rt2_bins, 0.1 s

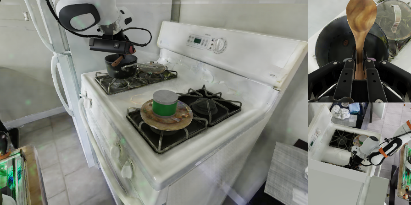R 559 303 151, 43 44 -79, 69 -73 -3, 14. Camera 231 -366 354, 53 66 -53, 80 -60 4

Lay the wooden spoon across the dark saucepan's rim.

0 128 128 128 128 128 128 254
